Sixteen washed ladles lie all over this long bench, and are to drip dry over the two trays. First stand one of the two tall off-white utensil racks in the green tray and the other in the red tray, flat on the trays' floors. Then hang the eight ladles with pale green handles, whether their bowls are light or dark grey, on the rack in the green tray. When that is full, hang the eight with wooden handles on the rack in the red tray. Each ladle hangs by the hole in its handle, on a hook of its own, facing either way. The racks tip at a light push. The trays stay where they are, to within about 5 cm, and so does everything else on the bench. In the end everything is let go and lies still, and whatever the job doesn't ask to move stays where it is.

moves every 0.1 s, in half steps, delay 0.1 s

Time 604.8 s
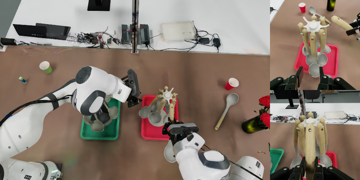C566 R553722309493558581600501508021e662663202 L513710333559580511515503401037e381649250

R495506509503494499490
R496504507
R498504508
R499504506
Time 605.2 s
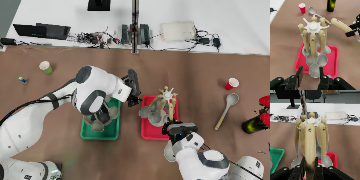C566 R552722310492558581600501510021e662663203 L513709333559580511515503401037e381649250

R499504502
hold
hold
hold
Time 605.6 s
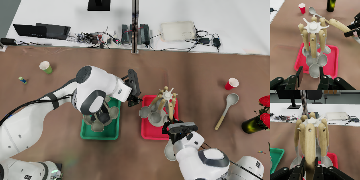C566 R552723311491558581599500511021e662662203 L513709333559580511515502401037e381649251

hold
R502500501
R504500505
R504500505
R504500502
hold
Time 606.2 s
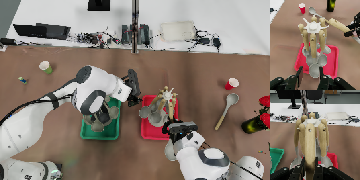C566 R552723311491558581599500511021e662662203 L513709333559580511515502401037e381649251

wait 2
R500516518
R498532538
R499530536
R500524530
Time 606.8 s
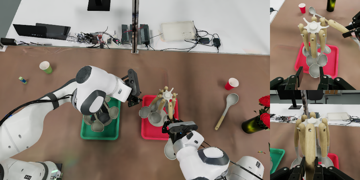C566 R552725313490557581599501512021e661662204 L513709333559580511515503401037e381649251

R499510520
R498500512
R501496512
R501496512
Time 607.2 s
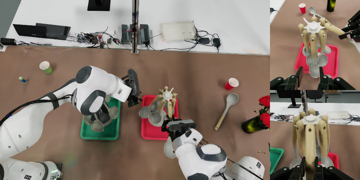C566 R552728314490558581599501512021e659660204 L513709333559580511515503401037e381649251

R500496509
R500496509
R499496506
R500496504
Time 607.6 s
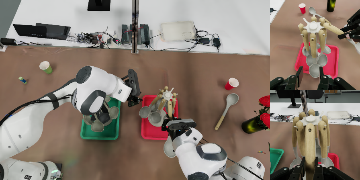C566 R552727315490558581599501511021e658660204 L513709333559580511515503401037e381649251

hold
hold
hold
hold
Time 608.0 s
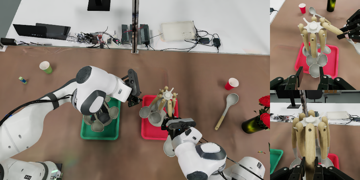C566 R552727316491558581599501511021e657660204 L513709333559580511515503401037e381649251

hold
R501500498500500500516
R501500498500500500516
R501500498500500500516
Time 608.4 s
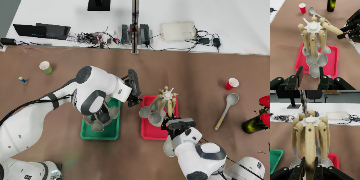C566 R552727316491558581599501511024e657660204 L513709333559580511515503401037e381649251

R501500498500500500509
hold
hold
hold
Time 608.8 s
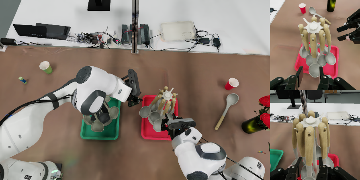C566 R552727316490558581599501511037e657660204 L513709333559580511515503401037e381649251

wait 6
R506500494498500499500
R507496490496500498500
R521496486486496497500
R532498483474494498500
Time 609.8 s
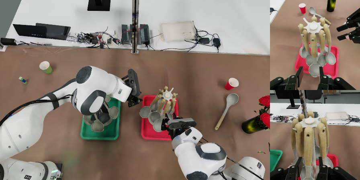C566 R553727316491558581599500510037e658660204 L513709333559580511515503401037e381649251

R555506491456488497500
R572516497444484495500
R584530508432476491513
R586540516428472491513
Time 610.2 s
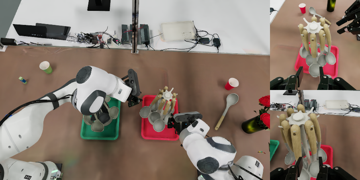C566 R562728316492573568599499513038e667662208 L513709333559580511515503401037e381649251

R584548529427466488511
R582554541428462487500
R577566556432456482500
R572574570436452480500
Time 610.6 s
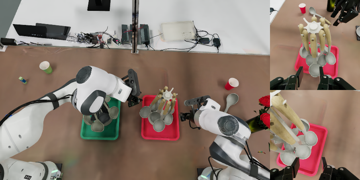C566 R578735321490592537596499529050e675664219 L513709333559580511515503401037e381649251

R566586580445448475500
R562592587452444475500
R560598588460438472500
R562600587466434471500
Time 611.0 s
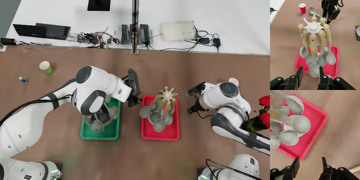C566 R591748330494599508584501554050e671659234 L513709333559580511515503401037e381649251

R565604582473430470500
R567604578477428470500
R571606571485426474500
R572606570490426477500
